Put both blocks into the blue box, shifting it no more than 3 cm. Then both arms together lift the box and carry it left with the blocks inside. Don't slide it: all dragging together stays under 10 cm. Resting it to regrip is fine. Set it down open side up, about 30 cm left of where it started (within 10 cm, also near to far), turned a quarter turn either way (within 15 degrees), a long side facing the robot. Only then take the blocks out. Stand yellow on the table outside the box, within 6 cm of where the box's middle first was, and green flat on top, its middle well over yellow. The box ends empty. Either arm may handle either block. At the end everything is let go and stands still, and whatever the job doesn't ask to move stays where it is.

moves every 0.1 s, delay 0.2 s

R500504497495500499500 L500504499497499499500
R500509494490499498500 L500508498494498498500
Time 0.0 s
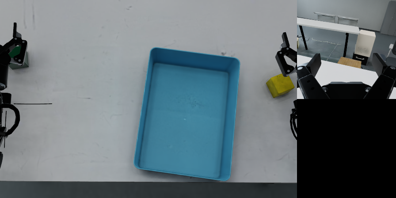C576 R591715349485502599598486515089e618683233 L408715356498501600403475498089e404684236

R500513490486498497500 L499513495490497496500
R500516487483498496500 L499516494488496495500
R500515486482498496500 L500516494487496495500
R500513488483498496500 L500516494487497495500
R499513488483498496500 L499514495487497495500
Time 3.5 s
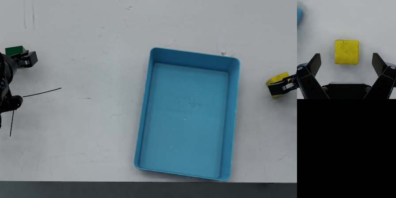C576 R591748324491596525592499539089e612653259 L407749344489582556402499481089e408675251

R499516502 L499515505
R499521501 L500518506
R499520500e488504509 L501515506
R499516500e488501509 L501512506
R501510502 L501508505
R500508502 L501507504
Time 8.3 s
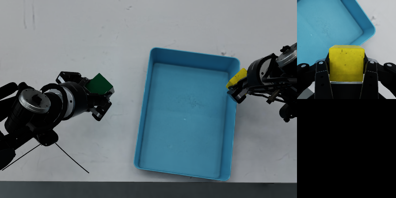C576 R552727316482597518571500571050e588622267 L474727313540582540429500571048e403648254

R475503495501493500490e475495504 L535500482500512500490
R485501498501495499490 L524500488500508500490
R486505498501496499490 L523502488500509500490e512491512
R484510498501494499490 L528503485500511500490e516490515
R480513496500493500490 L534502483500512500490
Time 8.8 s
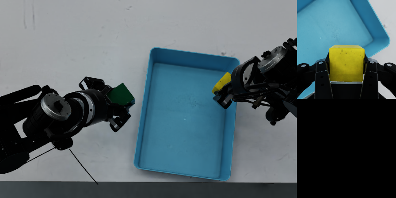C576 R544729314481596518565499576050e581622269 L487727306546582534441500581048e408648259

R487509498500495500490 L524502488500508499490
R492512500500496500490e487506504 L522507488500509499490
R494518501501495500490e487511506 L526512486500511500490e520501514
R494522499501494500490 L531515482499512500490e525502517
R496515499500496500490 L522509489500509500490
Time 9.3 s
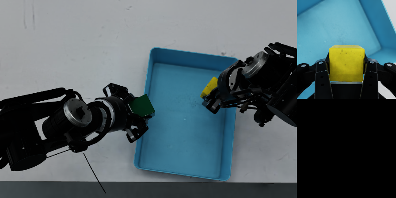C576 R538736313479596516557499582050e576626272 L500730299552582525457500590048e415647265

R498515500500497499490 L520513490500509500490
R498518502501496500490 L523519488500510500490
R498522500500495500490 L527524484499512500490
R499515500500497500490 L518517488499508500490
R499512501 L517517490499507500490
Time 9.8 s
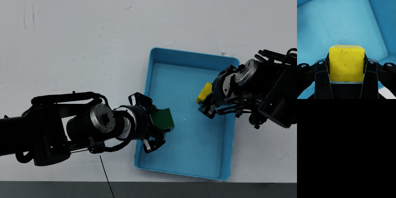C576 R537746312478596514551499586050e573633274 L512738293555582515475499597048e426650271

R499513503501498499490 L521523488499510500490
R499514502500497499490 L524526485499511500490
R499509501e505512502 L516518490499507500490
R500510502e507513501 L511517492499505500490
R499511502 L509519494500505500490
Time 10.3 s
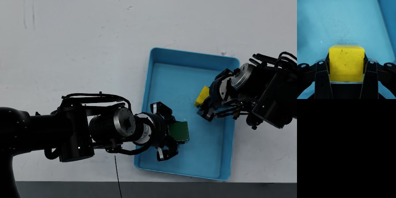C576 R536752312478597513548499588050e572639275 L521747288557582506490500599048e436657274

R500511502501499500490 L509519493499505500490
R498508502 L507513495
R499507502 L504511497
R499506501 L501511497
R500505501 L500511498
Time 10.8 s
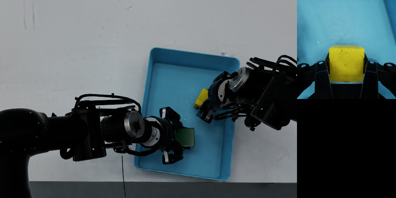C576 R536757312477596513548499588050e574644276 L525755286557582503496500600048e441662274

R500504502e506507500 L500509498
R500503503e506507500 L501508498
R500503503 L501509498500501500490
R500503503 L501509498e499511497
R500502502 L500506498e497510497
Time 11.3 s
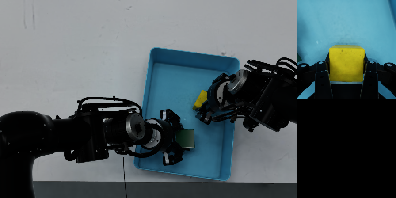C576 R536760312477597513547499588050e574647276 L525759286557582503496499600048e442665273

R499500502 L500502498
R499499502
R499499502
R499499502
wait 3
R499500501500500500518 L500500500500500500518
R499500501500500500518 L500500500500500500518
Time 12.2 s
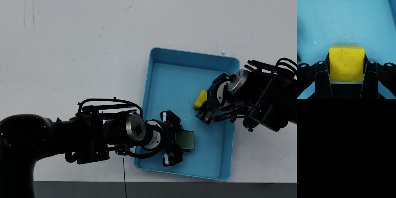C576 R536760312478597513547499588050e574648276 L525760285557582502496500600048e442667273

R500500500500500500515 L500500500500500500516
hold
hold
hold
hold
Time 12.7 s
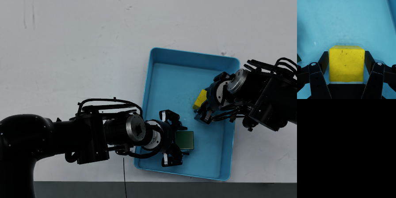C576 R536760313477596514547499588066e575645276 L525760285557582502496500600066e441666273

R502485499 L499496500
R503470499 L499492500
R504462503503507502479 L499486502
R506462504506513504479 L498483502
R506476501504510503486 L498488502
R505482502504511503500 L498485501
R506483503506515504500 L497479499500501500500
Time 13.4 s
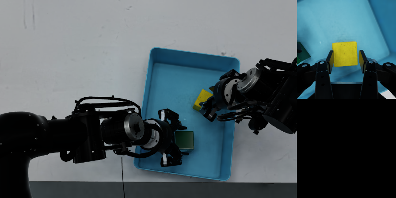C576 R538745313477595521558496582046e582636273 L524755285557582502497500600066e439663273

R507482503507517505500e524494492 L497474498501502499478
R507485502506518506500e523498492 L496475497501503499478e487486499
R507487501506518506500 L495476494500504499486
R509489501506517505500 L495476492500505499500
R509490502506517505500 L495478489500505499500
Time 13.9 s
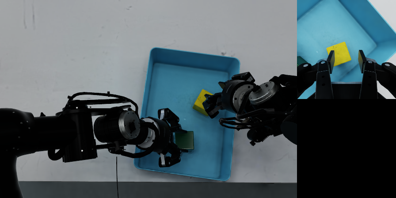C576 R542737315478589539580493559045e591632270 L522744283558581499501500600044e434657273

R510492502506518505500 L495479487501506498500
R512496502506517505500 L494483484501507498500
R514499502505517505500 L494487482500507499500
R514501502505517505500 L493493480500506499500
R512501502505514504500 L493497482500505499500
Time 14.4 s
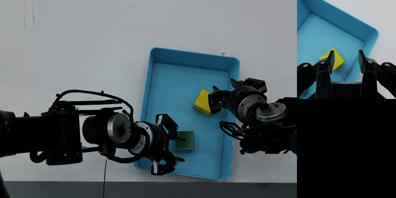C576 R548733317486582556595495530045e595634269 L519735275559580492512500599044e429651272

R510502500503511503500 L494499486500503499500
R509502501503510503500 L496499489500502500500
R508502501503510503500e494501503 L496500490500502500500
R507502500502508502500e492499503 L496500492500502500500
R505500501502506501500 L497500493500502499500
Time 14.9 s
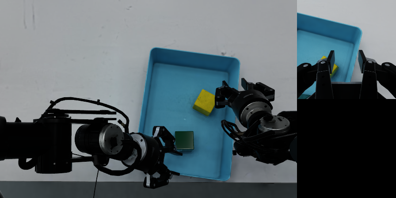C576 R553733318495576564600500508045e596637269 L517734267560579489519500598044e426649271

R504500501502505501500 L498500495
R504502500502505501500 L498501495
R506502500502507502500 L498500494500502500500
R506501501502507502500 L498500493
R503501500501503501500 L498500496
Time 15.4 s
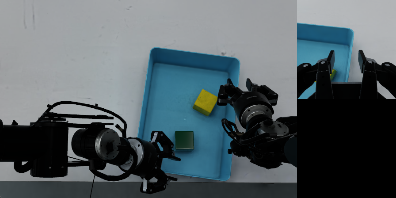C576 R556733319500573568600503497045e594638270 L515734264560579487521500598044e425649270

hold
hold
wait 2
R499508500 L500508500
R499516500 L501516500
R501520499 L500520499
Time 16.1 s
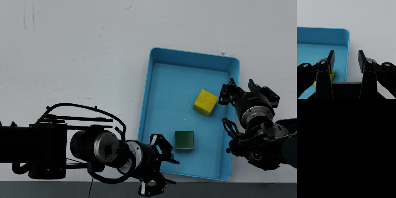C576 R556734319501572569600504494045e593639271 L515735264560579487522499598044e425650270

R501518499 L500517499
R501515499 L500514499
R501511500 L501511499
R501509500 L500509499
R500508500 L500508499
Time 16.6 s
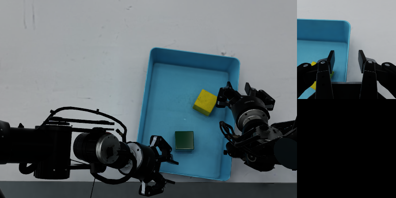C576 R556742319501573569600504494045e591645272 L515742264560579487522500598044e426654271

R500509500 L500508499
R501508500 L501508499
R501508500 L500508500
R501506500 L500506500
R500503500500500499460 L500503499499500500460
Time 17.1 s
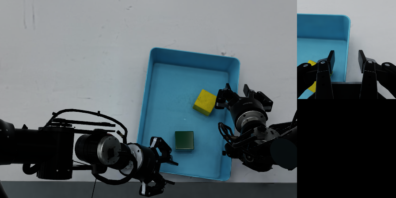C576 R556745319501573569600504494045e590647273 L515746264560579487522499598044e427656271

R500501500500500499460 L500501498499500500460
R501501500500500500469 L500501499500500500470
R501500501500501500488 L500501499500500500490
R500500500500500500495 L500501499500501500494
R499500500500500500495 L500501498499501500494
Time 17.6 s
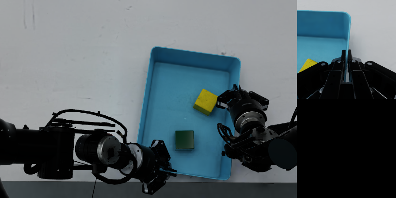C576 R557746319502573569600503494006e589648273 L515747264560579487522499598007e427657271

R499500500500500500495 L500501498499500500494
hold
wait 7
R498487501500499500495 L500488498
R498475502500498500495 L501476499500499500494
R489466515501492501495 L505469503501493500494
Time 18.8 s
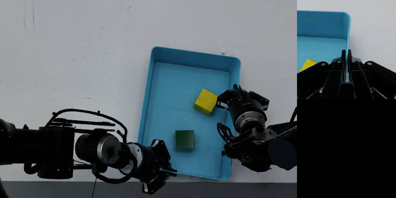C576 R557745319502573568600503494006e590646273 L515745263560579486521501598007e427656271

R481466523501487501495 L509469504501487500494
R476476527501484501495 L510479506501485500494
R474485528501483501495 L511489508501484500494
R484493517501490500495 L508496504500490500494
R483496516501490500495e503506500 L508499505500490500494
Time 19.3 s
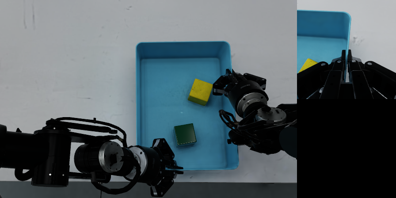C576 R548733329486573566598504517006e592638271 L519733265562579500499500600007e425653270

R474497520501485500495e501510501 L511500507500486500494e513505505
R483498514500490501495 L508500504500491500494e512499505
R481499513500490501495 L507500506500491500494
R473499518500485501495 L509500510500486500494
R480499513500490500495 L508500507500490500494
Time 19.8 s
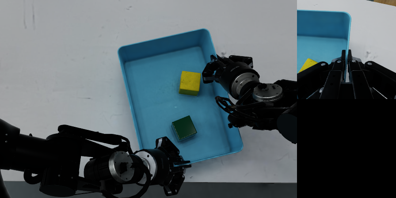C576 R539733336473573563593503536006e590640272 L523733269560579512479500598007e430657272

R480500511500490500495e493510503 L508501507500490500494
R472500515500485501495e488513505 L510501512500486500494e520503505
R481500511500490501495 L507501509500490500494e517497505
R481502511501491500495 L506503510501491501494
R473504513500486500495 L508505514500487500494
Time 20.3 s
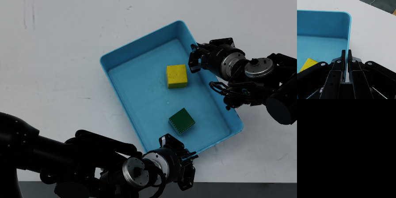C576 R527733344460573555583504555006e584645274 L527733274556579526458500591007e438658274

R473507514500487500495 L508508516501488501494
R478509512501490500495 L505511515502491502494
R488507506501494500495 L503507507501496501494
R493510503500497500495 L502510503500498501494
R495513502500497500495 L502513503500498500494e514501500
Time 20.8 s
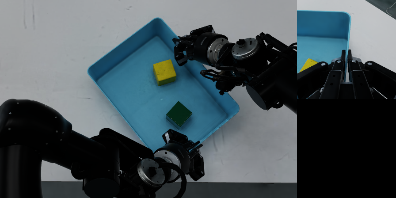C576 R516736349450573547571503571006e575652276 L530737281550579536441500581007e452650276

R495515501 L502515502500498500494e515501499
R497508502 L501509502
R498506501500499501495 L501507501
R498507500e500512498 L501508500
R498508500 L501508499
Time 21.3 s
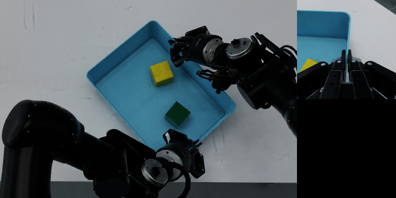C576 R515742350449573545569503573006e571659275 L530742282549579538439500579007e456650276

R498507500 L501508499500499500494e508500499
R498506500 L501507500e509500499
R499506501500499500495 L501507500
R499504501 L501505500
L501502499
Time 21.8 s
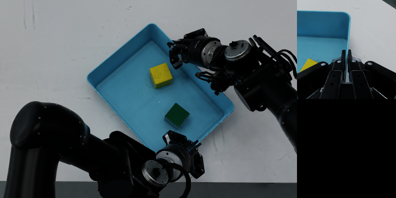C576 R514745350448573544568504573006e569663275 L530746282548579538438500578007e459652275

L501501498
L501501498
L501501498
L501501498
L500501498
L500501498
L500501498
R500500500500500500517 L500501498500501500516
R500500500500500500517 L500501498500501500516
R501500501501500500513 L500501499499500500512
R502500502
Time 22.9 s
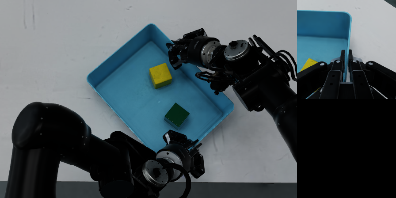C576 R513746349447573544567504574019e569664274 L531747282549579538439500579019e459652275

R504500502
R503499502
R502499501
R501487499500500500523 L498486502500500500523
R501473498500500500523 L496473502500500500523
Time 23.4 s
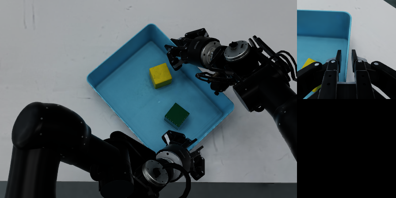C576 R514746349448573544567504574021e571662275 L531747282549579537439500579021e458651275

R506471490500501500514 L487470508501499500514
R511477479 L478474512
R513480473 L474477514
R514482473500500499500 L473481518500499499500e477470495
R514485472 L471486522e478472493
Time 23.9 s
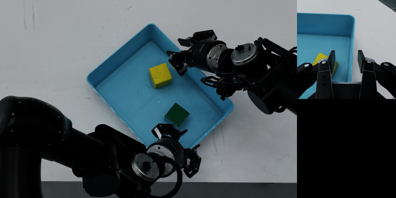C576 R517736341449574544568503573043e580650275 L523735285548579538438501578044e450641275

R514488470e530484491 L470487525
R509492482e520493493 L482492516
R507493481500500500500 L484495518500498500500
R508492473 L480496524
R508491467499500499500 L475495532
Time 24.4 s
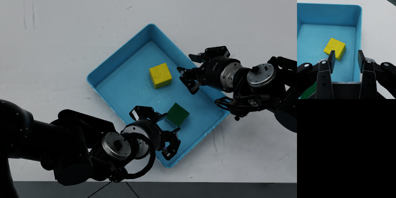C576 R523731329450574544568502573043e592642272 L513730294549579537437502578044e440632273

R505493481 L484497520
R500495480 L486498520501498500500
R498496472 L483499525
R496497464499500499500 L478500533500498500500
R498497479 L485501521
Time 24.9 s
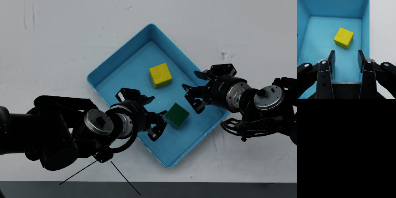C576 R524729315451575544568502573043e597638269 L504729306549579538436502577044e434631271

R491499481e501504500 L487501521
R485500476e496507503 L486502526499499500500
R480503467499499500500 L481502534
R486502478 L488502521
R483503481 L490503521
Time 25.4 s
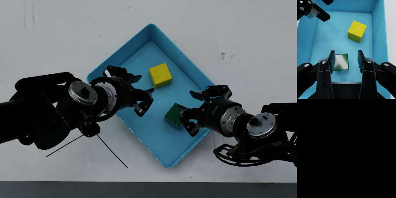C576 R520729303453576544569500573043e596639269 L496729320548579538435503576044e431632271

R478504479500500499500 L490505527499500499500
R472505472 L486505534
R481503481e474497508 L490504521
R481504483499499500500e470495507 L493505521500499501500
R478503485 L494506524
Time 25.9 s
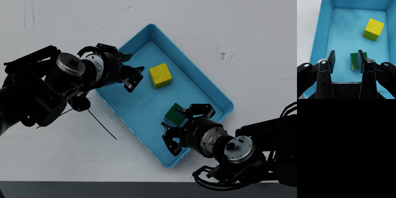C576 R510731293453577543569501573043e587641273 L491730333548578539434504575044e433637272

R476503482499499499500 L493506526500499500500e507519505
R481503485e469496503 L494505520e505517504
R487502491e473490501 L497504512
R490500494 L499503510
R491501494 L499503510
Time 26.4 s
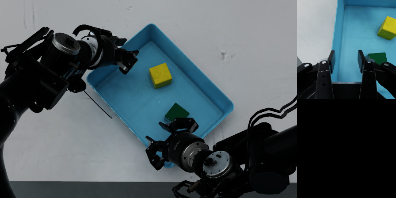C576 R501732287454578543569500573043e573640275 L488733343548579539433504574044e436644274

R491501494e480493499 L498502510
R493501495500500499500e480491498 L498502507
R493499497 L498503506500499500500
R493500496 L499503506
R493500496 L499502506
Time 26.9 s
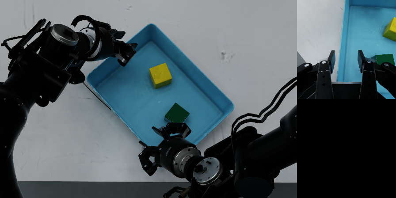C576 R498733284455579543568499573043e565638275 L487733348548578539433504574044e439647275

R494501497e488496498 L499502505
R497500498e490495498 L499502502
hold
hold
hold
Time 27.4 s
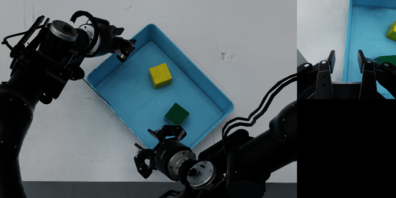C576 R496733283455578543568499573043e561638275 L487734350548578540432504573044e440650275

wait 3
R500508500 L500508500
R499516499 L500516500
R500520499 L500520499
R500518499 L501518499
R500515499 L501515499
R500511499 L501511499
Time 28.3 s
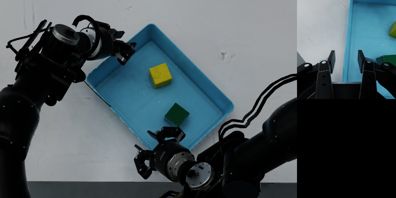C576 R496739283455578543568499573043e559641275 L487740350548579539432504573044e442655275

R500509500 L500508499
R500508500 L500507500
R500508500 L500508500
R499508500 L500508500
R499508500 L500508499
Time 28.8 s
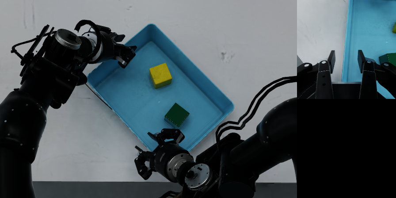C576 R496744283455578543568499573043e558645275 L487745350548579539432504573044e444659275

R500506500 L500506499
R500503500500500500460 L501503500500500500460
R500501500500500500460 L501500500500500500460
R500501500500500500470 L500500500500500500470
R500501500500500500490 L500500500500500500490e497504499
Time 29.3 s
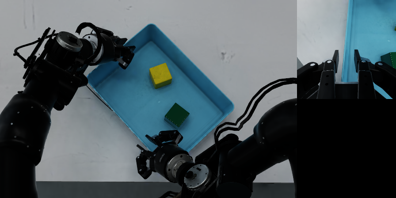C576 R496746283455579543568499573011e557647275 L487747350548579539432504574010e445662274

R499500500500500500494
R499500500500500500494 L502499500
R499500500500500500494
hold
hold
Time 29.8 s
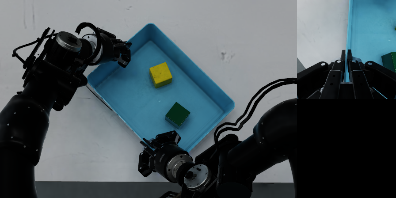C576 R496746283456579543568499573006e557647275 L487747350547579539432504573004e444662274

hold
hold
hold
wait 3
R498486499500499501495 L499485498
R497471498500498501495 L496470497500499500496
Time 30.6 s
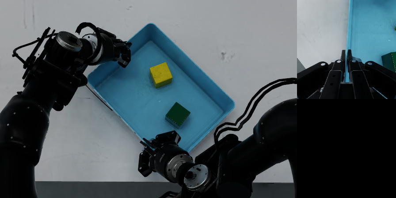C576 R496746283456579543569499573006e558645275 L487747350547579539432504573004e442660274

R491464497501494501495 L480461494500494499496
R485466494501489500495 L465462489501490499496
R484479492500488501495 L461477486501489499496
R486491494500490501495 L467488487501490499496
R487497493500491501495 L469494486500491499496
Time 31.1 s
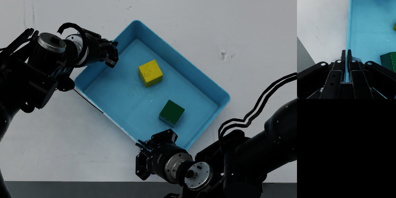C576 R492733280451579537559499581006e559637274 L474735345542579544424504564004e428647272

R490498496501494501495 L480494492501495499496e477497487
R490499496501493501496 L480495491501494499496e478498486
R488499494500490500496 L474496488501491499496
R486499493500490500496 L470496485501491499496
R490499496500493500496e503505502 L481496491501495499496
